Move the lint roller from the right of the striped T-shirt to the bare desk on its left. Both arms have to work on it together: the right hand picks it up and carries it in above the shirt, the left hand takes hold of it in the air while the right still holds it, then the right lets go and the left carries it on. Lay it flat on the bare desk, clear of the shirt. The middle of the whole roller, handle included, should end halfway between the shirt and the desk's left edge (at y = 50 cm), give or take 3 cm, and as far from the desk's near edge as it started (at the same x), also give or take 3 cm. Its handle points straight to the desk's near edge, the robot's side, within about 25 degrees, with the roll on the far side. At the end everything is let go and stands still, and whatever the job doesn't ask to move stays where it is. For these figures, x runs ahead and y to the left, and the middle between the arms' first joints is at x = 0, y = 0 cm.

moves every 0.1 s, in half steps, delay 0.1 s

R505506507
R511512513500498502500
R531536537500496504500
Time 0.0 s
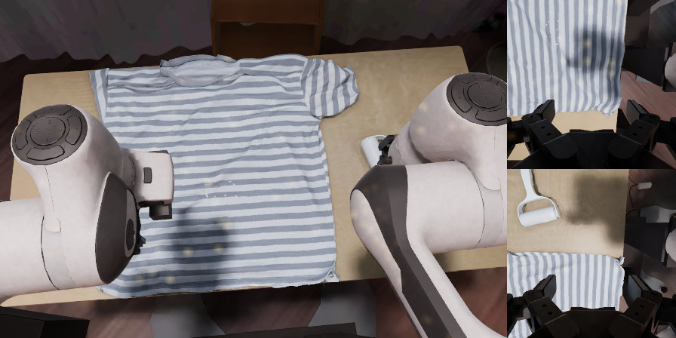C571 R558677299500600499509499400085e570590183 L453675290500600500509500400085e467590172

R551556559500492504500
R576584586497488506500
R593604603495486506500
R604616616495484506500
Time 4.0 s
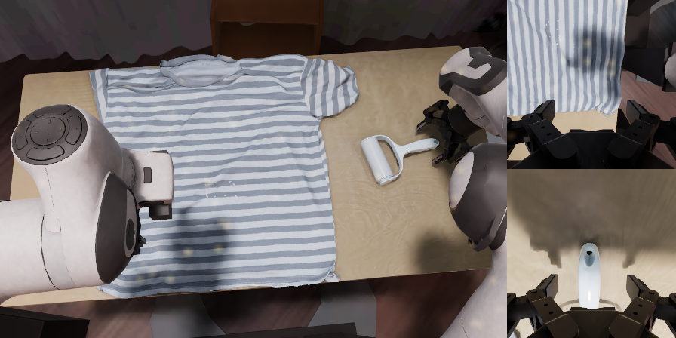C571 R607745350466594489532500405076e583610277 L453675290500600500509500400085e467590172

R503504506500500498460
R506500505502500498460
R506500505500500498460
R504502502500500498460
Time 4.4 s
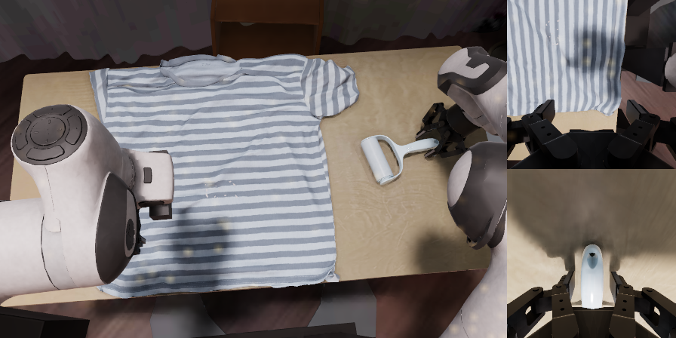C571 R607746351466594489532500405037e583611277 L453675290500600500509500400085e467590172

R504502502500500498467
R504502500500500498476
R504502500500500498476
R504502500500500498476
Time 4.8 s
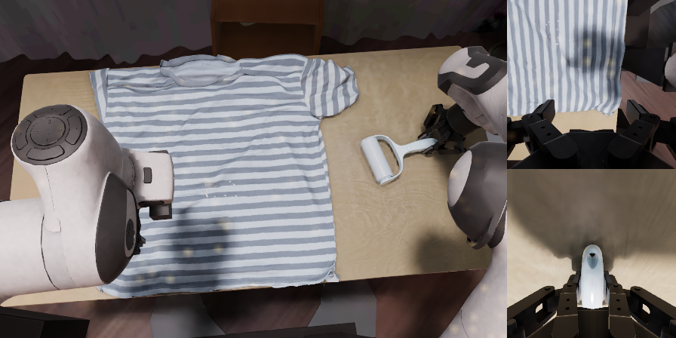C571 R607746351467594489532500405024e583611277 L453675290500600500509500400085e467590173

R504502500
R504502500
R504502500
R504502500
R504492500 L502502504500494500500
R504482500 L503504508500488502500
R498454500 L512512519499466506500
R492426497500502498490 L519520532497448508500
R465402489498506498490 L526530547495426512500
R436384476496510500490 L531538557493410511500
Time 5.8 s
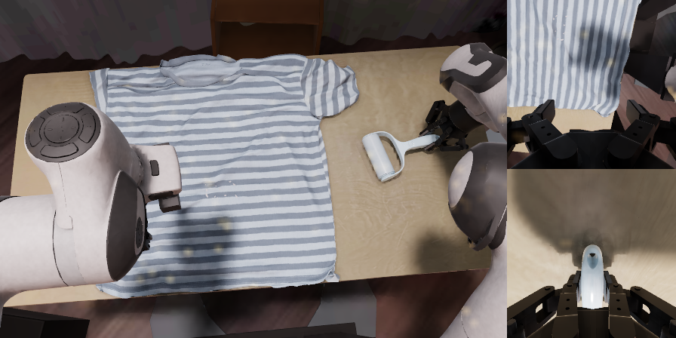C571 R608743353467594491531502405024e582609276 L455676292497600500525501403085e468590175

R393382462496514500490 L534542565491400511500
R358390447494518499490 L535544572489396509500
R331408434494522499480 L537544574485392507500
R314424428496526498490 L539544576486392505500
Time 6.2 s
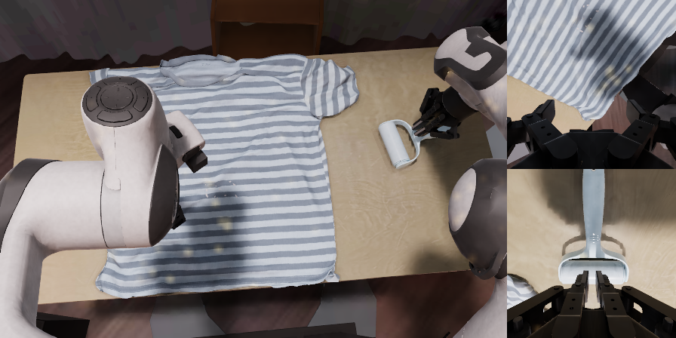C571 R595728354466594493524501403006e577601268 L459681299491599494568502426085e472586187

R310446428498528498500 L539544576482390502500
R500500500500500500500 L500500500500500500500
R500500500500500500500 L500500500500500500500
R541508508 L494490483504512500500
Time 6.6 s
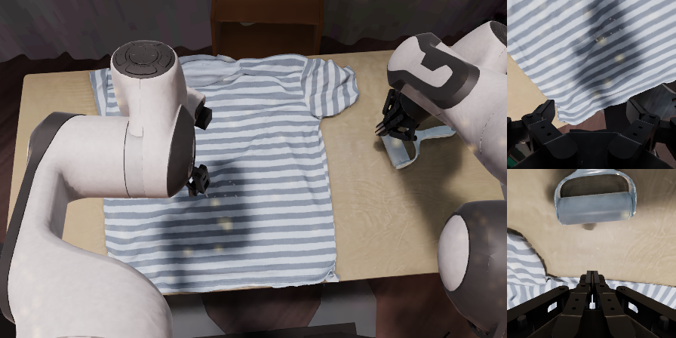C571 R574721350466594494518500402001e570594259 L463686307492599487590502457085e472583202

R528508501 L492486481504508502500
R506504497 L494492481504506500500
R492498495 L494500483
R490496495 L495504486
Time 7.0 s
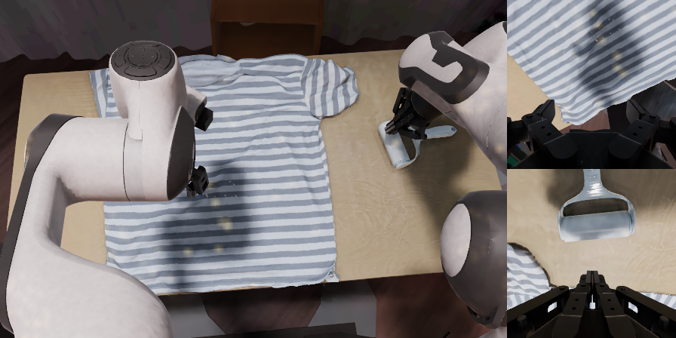C571 R579723351467594495516501401001e572595261 L463684307491599489589503454085e473583200

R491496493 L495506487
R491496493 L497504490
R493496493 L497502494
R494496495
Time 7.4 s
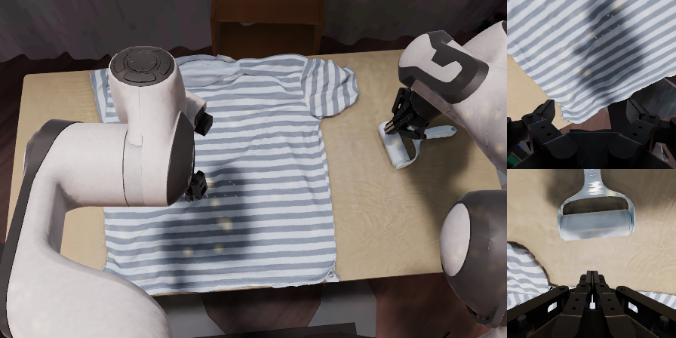C571 R578723351466594494517500401001e572595261 L463684305491599488588503453085e473583199

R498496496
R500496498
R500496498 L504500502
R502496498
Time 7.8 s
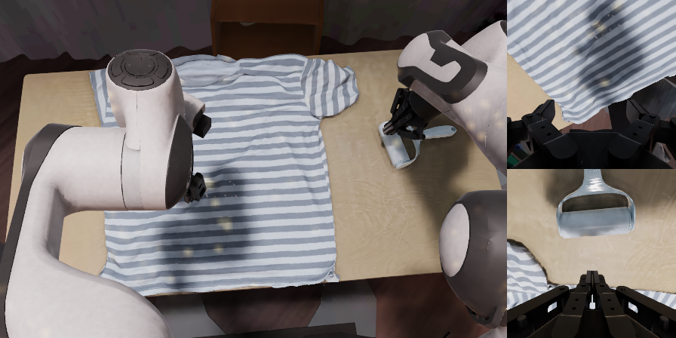C571 R578723351466594494518500402001e571595261 L462684305491599489588503453085e473584198

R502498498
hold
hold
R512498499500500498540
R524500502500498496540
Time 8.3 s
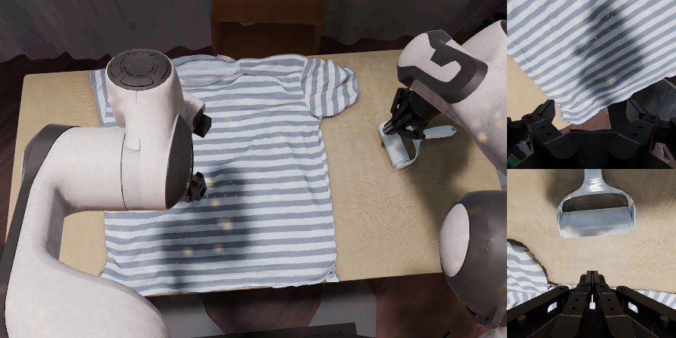C571 R578723351466594494518500402003e572595261 L463684305491599489588503453085e473584198

R562502508501496490540
R595506515501492484540
R630510524502490478540
R652516532502488474540
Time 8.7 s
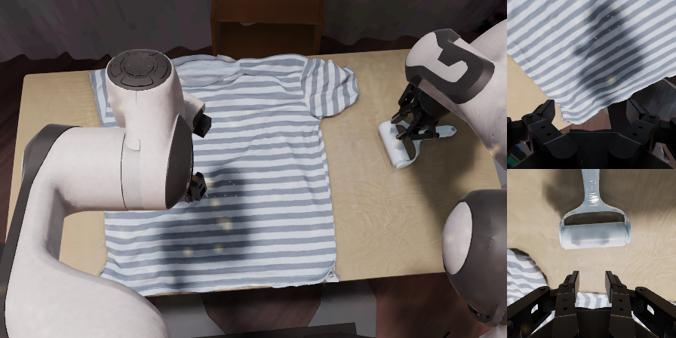C571 R586721352470595494520500402036e572595261 L463684305491599489588503453085e473584198

R649522534502488474540
R639526535502488476535
R599526531502490482526
R568526526501492486516
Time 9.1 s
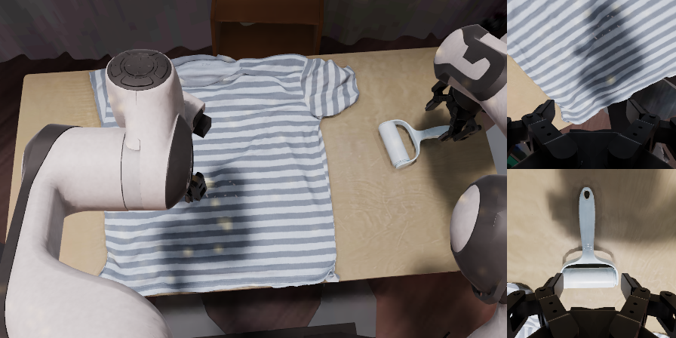C571 R606721354481598495525500403073e576598264 L463684305491599489588503453085e473584198

R538524522501496490507
R520520518501496494500
R515518515
R513516513
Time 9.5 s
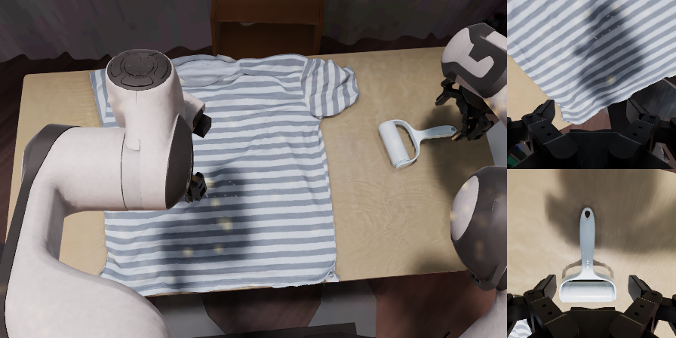C571 R611722356484599495527499404085e577599266 L463684305491599489588503453085e473584198

R513516511
R511516511
R511516509
R507512509
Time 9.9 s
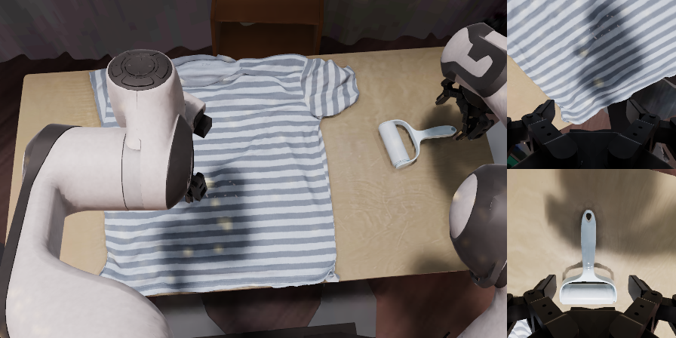C571 R612723356485599494527499404085e577600267 L463684305491599489588502453085e473584198

R505508507
R502502504
hold
R498496500
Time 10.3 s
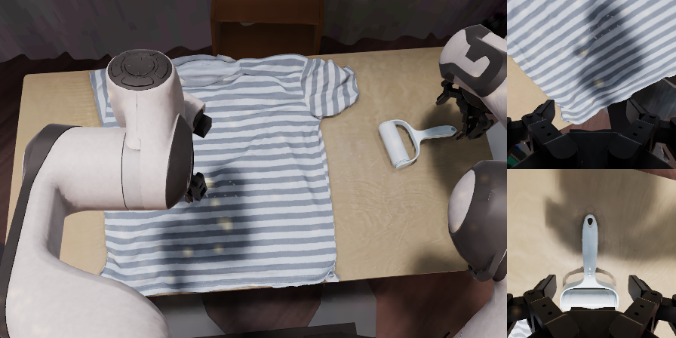C571 R613725357486599494528499404085e577601268 L463684305491599489588502453085e473584198

R498496498
R496496498
R498498496
R498498496
R498498496
R498498496
R498498496
R500504498500502502500
R504512498499502506500
R514532501497502514500
R522554506496502522500
